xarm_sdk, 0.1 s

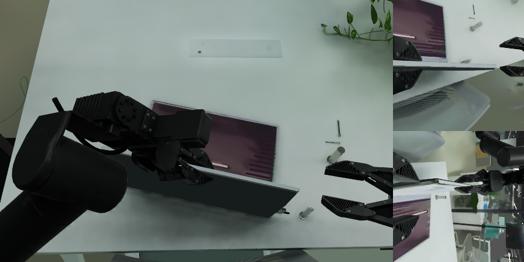R 370 -274 246, 28 93 -22, 96 -29 0, 53. L 388 -47 248, -5 -61 -79, -97 21 -10, 15. Camera 145 -3 866, 47 -4 -88, -2 -100 4
right.set_servo_cartesian([370.1, -273.9, 245.6, -179.7, -77.4, 73.0])
right.set_gripper_position(419)
left.set_servo_cartesian([388.1, -46.7, 247.7, -172.8, -37.4, -106.5])
left.set_gripper_position(117)

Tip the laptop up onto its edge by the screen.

right.set_servo_cartesian([366.6, -270.7, 246.6, -181.9, -77.4, 76.6])
right.set_gripper_position(425)
left.set_servo_cartesian([401.4, -47.3, 247.9, -175.3, -36.7, -104.6])
left.set_gripper_position(0)
